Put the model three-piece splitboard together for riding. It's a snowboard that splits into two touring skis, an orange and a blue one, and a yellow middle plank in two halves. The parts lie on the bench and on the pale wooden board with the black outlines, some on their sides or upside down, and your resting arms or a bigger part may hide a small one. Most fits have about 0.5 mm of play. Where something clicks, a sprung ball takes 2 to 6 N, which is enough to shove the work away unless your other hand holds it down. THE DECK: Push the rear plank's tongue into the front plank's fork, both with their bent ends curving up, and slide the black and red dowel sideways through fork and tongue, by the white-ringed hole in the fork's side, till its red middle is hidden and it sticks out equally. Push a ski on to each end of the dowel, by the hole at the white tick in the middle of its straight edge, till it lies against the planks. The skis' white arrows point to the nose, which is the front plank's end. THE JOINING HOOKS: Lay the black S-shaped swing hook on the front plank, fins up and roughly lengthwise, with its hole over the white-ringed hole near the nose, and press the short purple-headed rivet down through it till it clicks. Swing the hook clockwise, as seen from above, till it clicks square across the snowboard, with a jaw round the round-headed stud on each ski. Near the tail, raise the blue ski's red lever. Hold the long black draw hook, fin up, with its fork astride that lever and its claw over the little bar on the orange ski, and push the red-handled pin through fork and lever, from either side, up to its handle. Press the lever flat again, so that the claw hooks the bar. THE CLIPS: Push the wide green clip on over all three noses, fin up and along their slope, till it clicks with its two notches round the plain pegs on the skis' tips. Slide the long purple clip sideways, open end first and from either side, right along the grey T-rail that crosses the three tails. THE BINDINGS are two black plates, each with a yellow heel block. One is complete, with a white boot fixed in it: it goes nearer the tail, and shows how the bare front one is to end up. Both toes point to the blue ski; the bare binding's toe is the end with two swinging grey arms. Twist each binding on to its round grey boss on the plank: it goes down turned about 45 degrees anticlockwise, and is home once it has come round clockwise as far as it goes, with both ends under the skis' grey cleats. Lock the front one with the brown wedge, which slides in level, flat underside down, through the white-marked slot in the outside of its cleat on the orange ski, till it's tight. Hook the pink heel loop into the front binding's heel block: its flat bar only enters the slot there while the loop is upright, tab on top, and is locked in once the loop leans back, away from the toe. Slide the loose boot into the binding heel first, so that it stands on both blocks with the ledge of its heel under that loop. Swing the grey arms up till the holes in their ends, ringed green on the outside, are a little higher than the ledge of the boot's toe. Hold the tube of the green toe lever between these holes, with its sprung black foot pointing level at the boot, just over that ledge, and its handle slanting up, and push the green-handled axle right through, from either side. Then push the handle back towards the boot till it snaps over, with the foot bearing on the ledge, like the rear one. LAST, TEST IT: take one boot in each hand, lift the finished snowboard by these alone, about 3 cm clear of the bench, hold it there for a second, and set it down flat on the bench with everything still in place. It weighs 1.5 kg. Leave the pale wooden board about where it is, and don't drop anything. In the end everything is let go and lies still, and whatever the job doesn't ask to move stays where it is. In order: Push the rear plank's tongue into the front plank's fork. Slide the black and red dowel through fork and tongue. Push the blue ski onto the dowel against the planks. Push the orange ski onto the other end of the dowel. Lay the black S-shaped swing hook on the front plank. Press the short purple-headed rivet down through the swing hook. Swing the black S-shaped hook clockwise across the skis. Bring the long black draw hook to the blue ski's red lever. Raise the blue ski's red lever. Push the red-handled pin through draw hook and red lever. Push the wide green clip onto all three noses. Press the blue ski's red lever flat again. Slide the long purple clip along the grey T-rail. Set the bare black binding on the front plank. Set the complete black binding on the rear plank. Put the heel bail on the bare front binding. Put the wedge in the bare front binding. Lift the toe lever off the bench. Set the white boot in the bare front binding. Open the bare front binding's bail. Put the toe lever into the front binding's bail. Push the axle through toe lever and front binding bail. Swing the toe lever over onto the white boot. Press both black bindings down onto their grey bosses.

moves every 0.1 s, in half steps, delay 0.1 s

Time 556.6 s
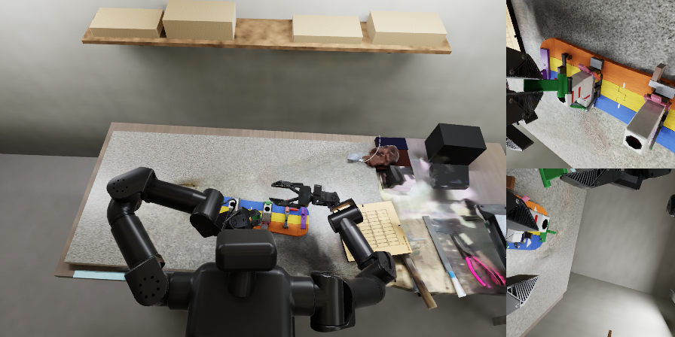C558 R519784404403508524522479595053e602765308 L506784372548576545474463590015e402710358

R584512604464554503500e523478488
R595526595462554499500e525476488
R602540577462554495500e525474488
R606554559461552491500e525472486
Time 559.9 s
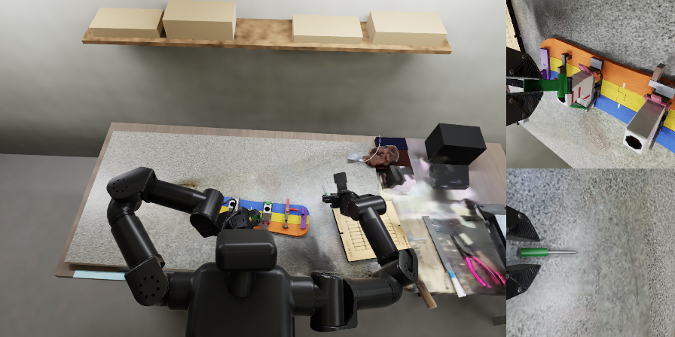C558 R590830418490583555598500518027e612753306 L506784372548576545474463590015e402710358

R500506504
R498504502500500500472
R498502500500500500472
R500500502500500500482
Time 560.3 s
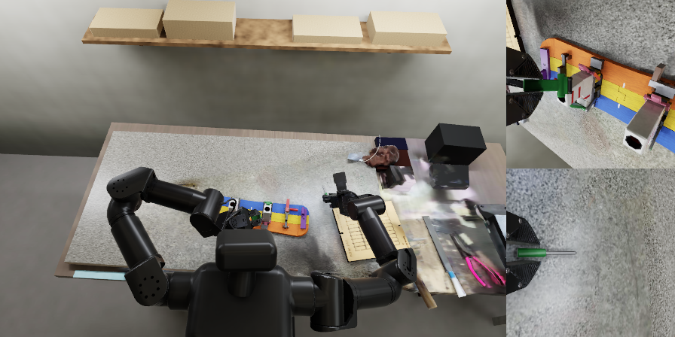C558 R590830419490583555598500518014e611754307 L506784372548576545474463590015e402710358

R500502500500500500490
R500502500500500500490
R498502500500500500490
R498490500
R498480500
R502472502
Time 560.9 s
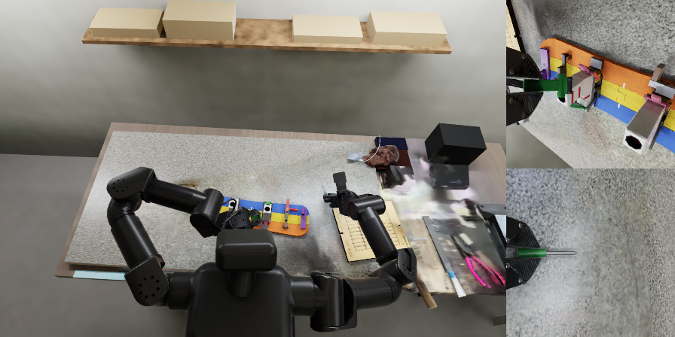C558 R590829419489583555598500518010e611753307 L506784372548576545474463590015e402710358

R502468502
R502468502
R502470502
R502470502
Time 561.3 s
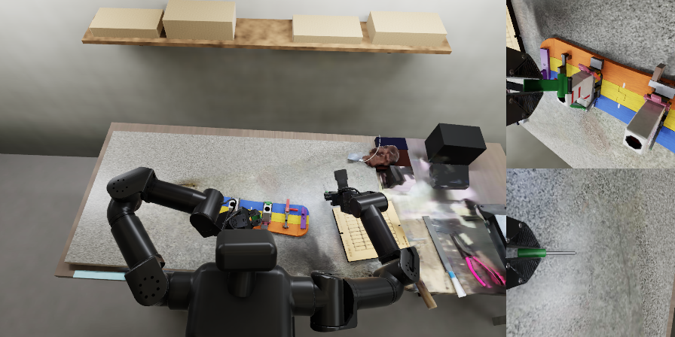C558 R590824419489583555598501518010e612751307 L506784372548576545474463590015e402710358

R500470502
R500480504
R502492502
hold
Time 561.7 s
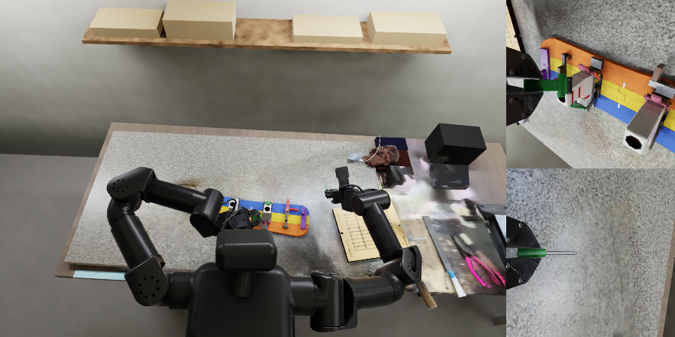C558 R590820419489583555598500518010e613750307 L506784372548576545474463590015e402710358

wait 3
R480482501498490502490e501492508
R446450498496474506490e503478520
R440438500498472506490e506472522
R470460504500486500490e503484514
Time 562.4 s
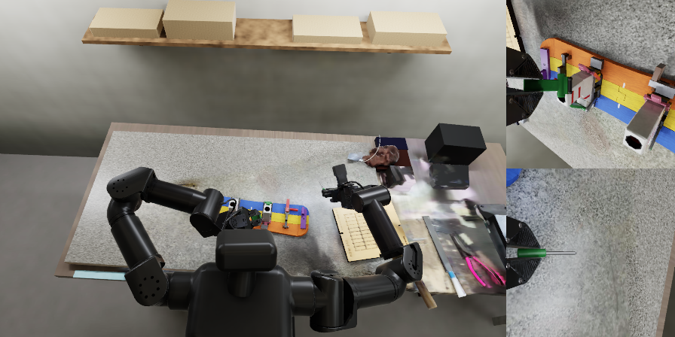C558 R582813418479583551595505531010e614748309 L506784372548576545474463590015e402710358

R494490502
hold
hold
hold
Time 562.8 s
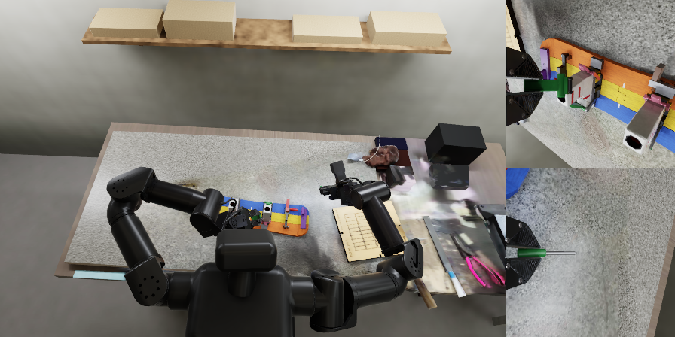C558 R581811418479584551595504533010e614746311 L506784372548576545474463590015e402710358

hold
R492502503500498502490e500500500
R465508509501492508490e493506511
R427514519501484516490e484512525
R390518526499476520490e475514540
R364516528500468522490e466514555
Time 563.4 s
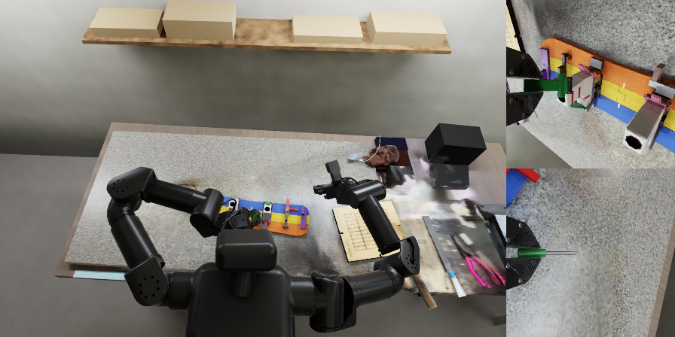C558 R568814421466581548590512542010e610748316 L506784372548576545474463590015e402710358

R341510523502460522490e458512563
R331506514501452520490e453506570
R325502498499446516490e445498576
R337498486499442510490e441488576
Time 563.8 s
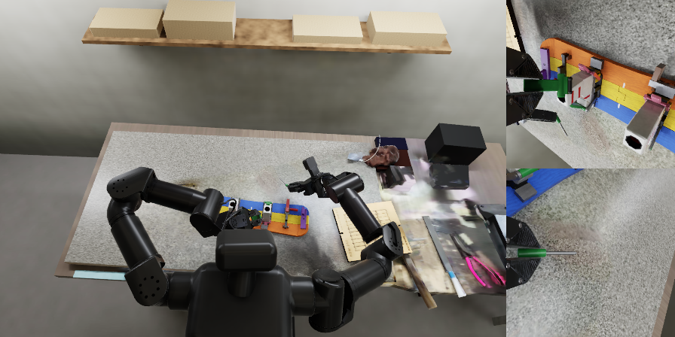C558 R534816423441575531568525569010e601749328 L506784372548576545474463590015e402710358

R354496472500440504490e441478574
R381498462500440498490e443472568
R411502458498442494490e444468560
R441502460497450490490e450466552
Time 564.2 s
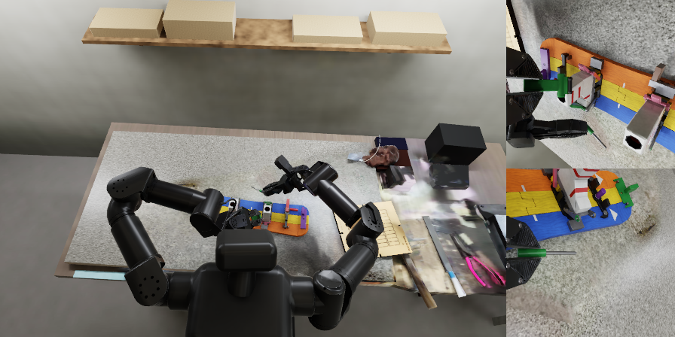C558 R508816415433574502532527591010e590745342 L506784372548576545474463590015e402710358

R466504466499458486490e461468541
R482502475499468488490e470474528
R493500486499482492490e481484517
R500500498500494496490e494492506
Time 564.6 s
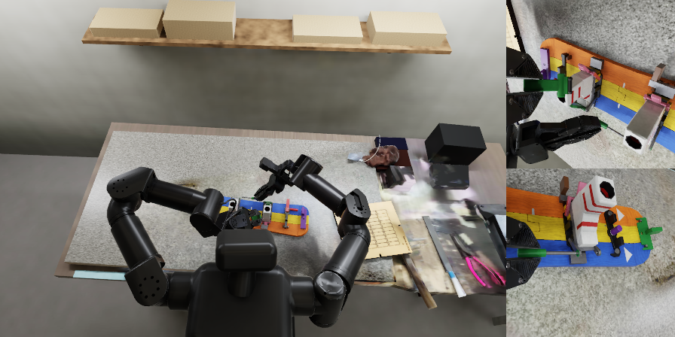C558 R503817409439579487513526596010e584741348 L506784372548576545474463590015e402710358

hold
hold
hold
hold
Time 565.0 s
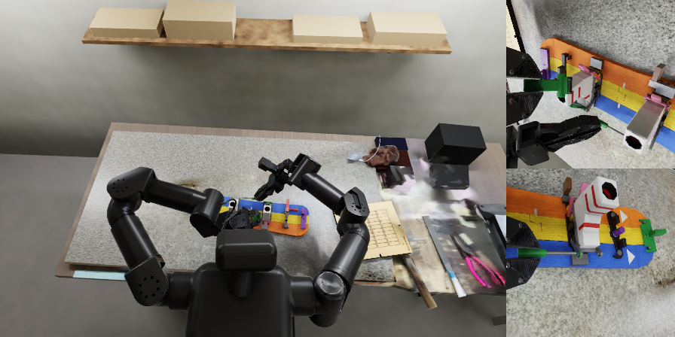C558 R504817409441579486512526596010e583740349 L506784372548576545474463590015e402710358

L501500508500498500490e502500502
L500500526498490500490e506504504
L497500548496478498490e510510505
L495500571492470499490e513514507
L490502587488462499490e517518509
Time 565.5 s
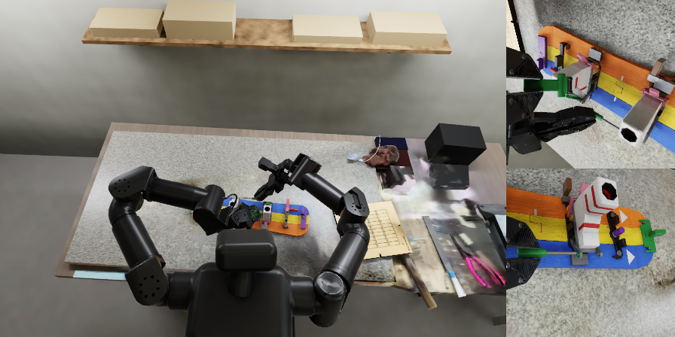C558 R504817409441579486512526596010e583740349 L506785379543577547465466587015e404711359

L485502599486454497490e519522511
L479508602484450497490e521526511
L471512602480446495490e523528510
L463516595478444496490e523530508
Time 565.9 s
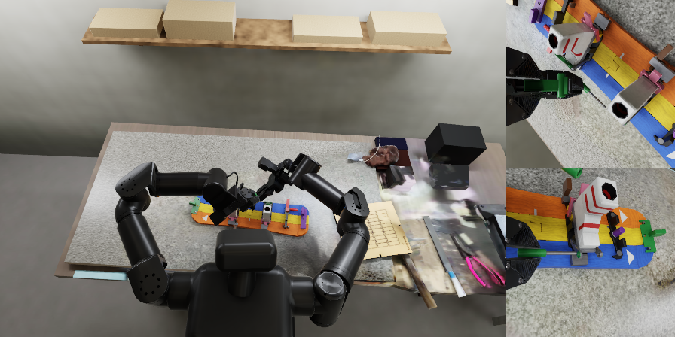C558 R504817409441579486512526596010e583740349 L500786401525583550434477571015e408716361

L456520587476444496490e523532508
L455526573472446496490e525532508
L452528562472448496490e525530506
L453530547472452494490e522530504
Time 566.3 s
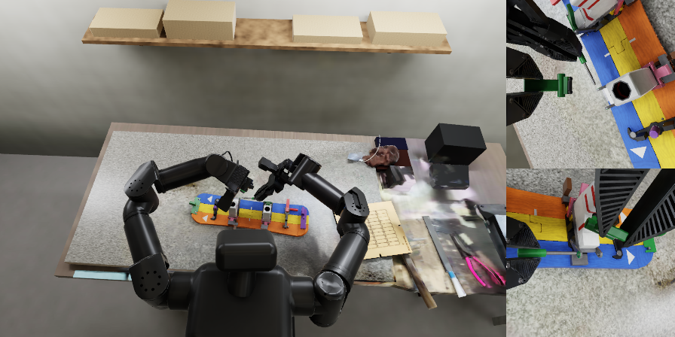C558 R504817409441579486512526596010e583740349 L492790415511590542413488547015e412721362

L456530535472456494490e520528503
L462528525476462496490e518524503
L471524516480470495490e516520503
L479518510484478497490e512516501
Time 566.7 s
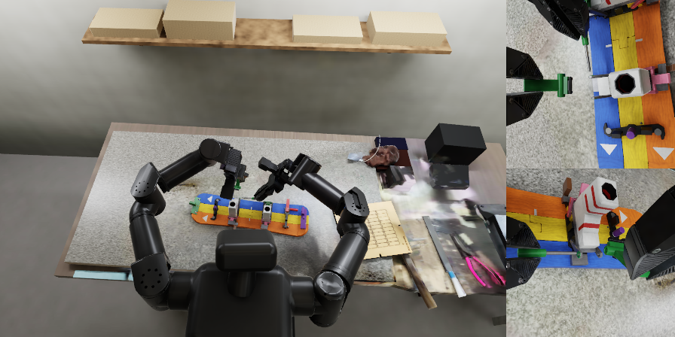C558 R504817409441579486512526596010e583740349 L483795422504596527402498521015e416726363

L486512505490486499490e508510501
L498504502496494498490e504504500
hold
hold
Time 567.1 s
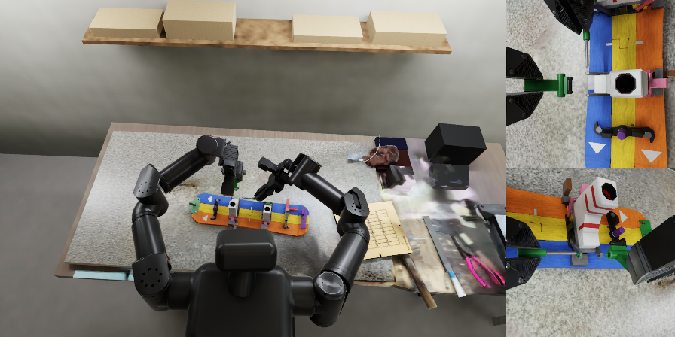C558 R504817409441579486512526596010e583740349 L481797423503598521401500513015e417728363

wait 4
L500532496e500514498
L499588488496500500490e502538494
L496608478494502500490e503546492
L495568480e500528494
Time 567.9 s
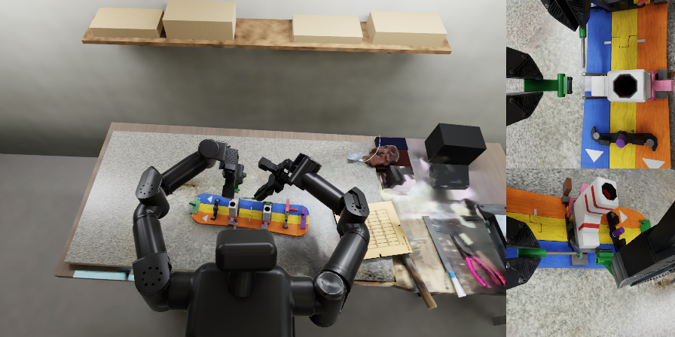C558 R504817409441579486512526596010e583740349 L481807422503598521401501513016e418731363

L499520490
hold
hold
hold
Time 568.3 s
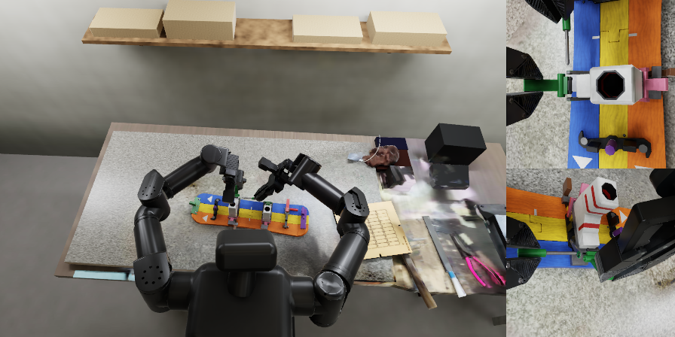C558 R503817409441579486512526596010e583740349 L481812420503598519401500513016e418734362

hold
R498502500
R498504500 L498502498
R498506500500500502490 L498504498
R498508500 L498504498
R500508498 L498504498
R500506498 L498504498
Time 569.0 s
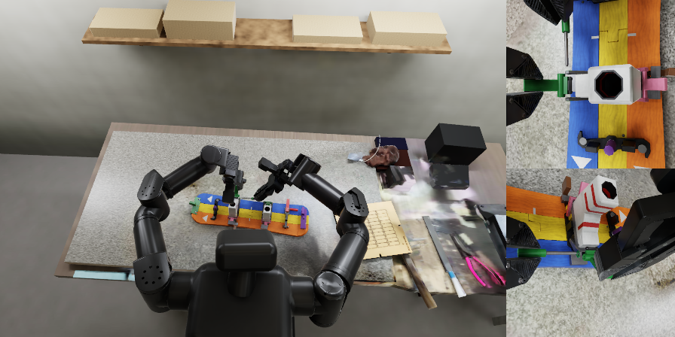C558 R503817409440579486512526596010e583740349 L481812420503598519401501513016e417735362

R500506500 L498506496
R498506500 L498506496
R498506500 L498506496
R500506500502500502490 L498506496
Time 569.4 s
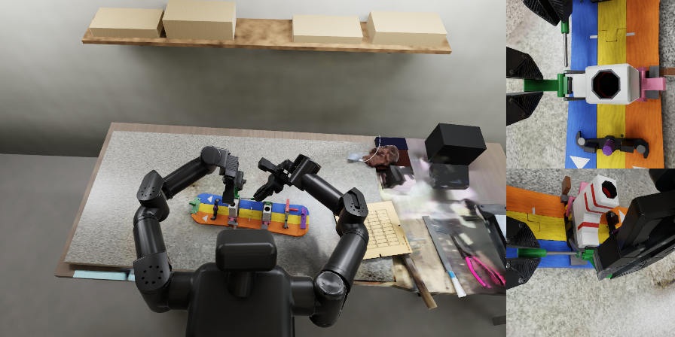C558 R503818409440578486512526596010e582741349 L480813420503598519401501513016e417735362

R500508500 L500506496
R502508500 L500506496
R500506502 L498506496
R500506502 L498506494
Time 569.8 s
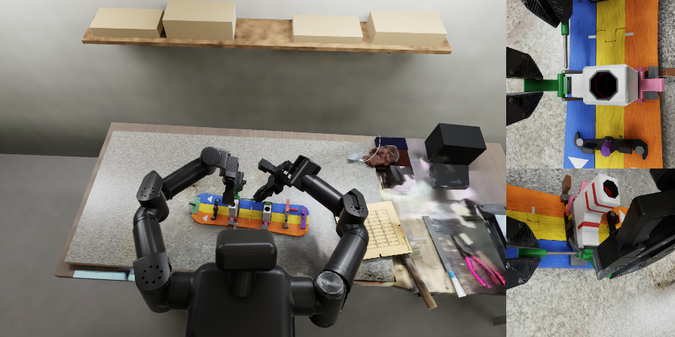C558 R502819409439578486511526596010e582742349 L481814419503598519401501513016e416735361

R500504500 L498506494
L498506494
L498506496
L498504496
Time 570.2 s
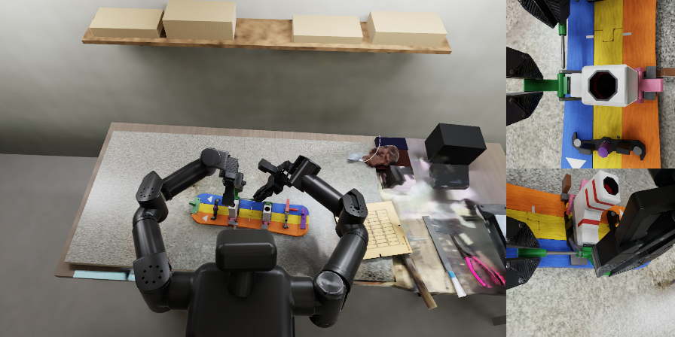C558 R502819409439578486511526596010e582742349 L480814419503598519401501513016e416736361

L498504498
L498502498
L498502498
L500502498
L500502498
L498502498
L498502498
L500502498
L500502498
L498502498
L498502498
L500502498
L500504496
R500500500 L498506494
R498500498500502502490 L498506494
L498506496
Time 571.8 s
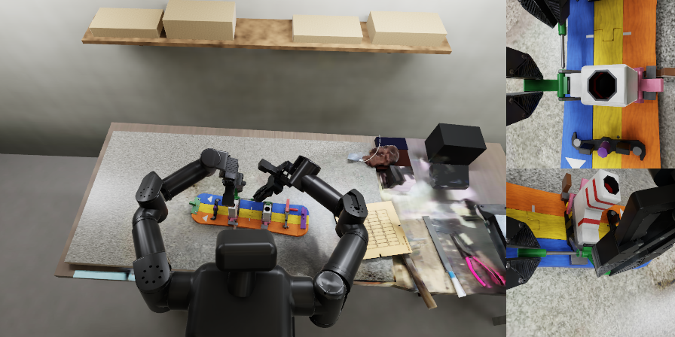C558 R502819409439578487512525596010e582742348 L480814419503598520401501513016e416736361

L498506496
R496500498 L498506496
R494500500 L498506496
R494500500 L500506496
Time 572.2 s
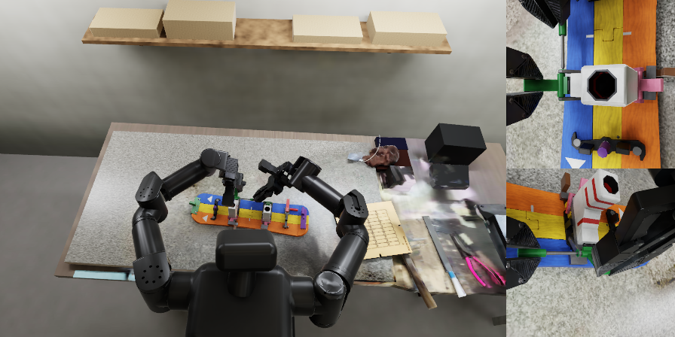C558 R502820409438578487512525596010e583742348 L480814419503598520401501513016e415736361

R492500501 L500504496
R494500500 L500502496
R496500500 L500502496
R494500500 L500502496
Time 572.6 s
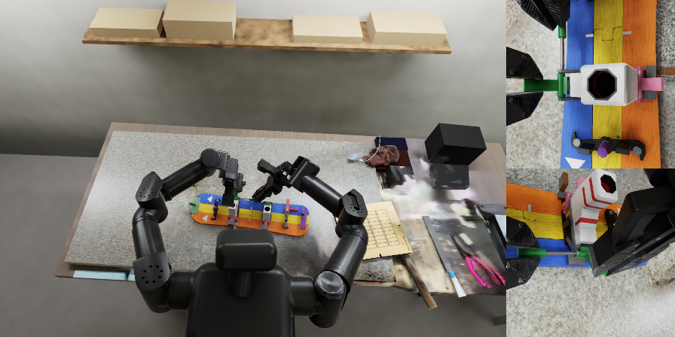C558 R501820409438578487512525596010e582742348 L480815418503598520401501513016e416736361

R494500500 L500502496
R494500498 L500502496
R496500500
R494500500
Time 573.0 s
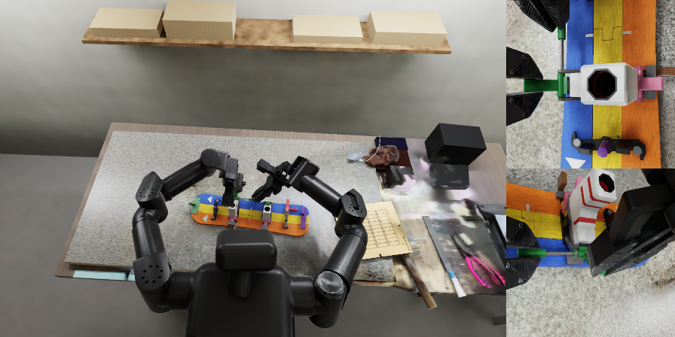C558 R500820409438578487512525596010e582742349 L480815418503598519401501513016e416736361

R494500500
R496500500
R494500500
R496500500
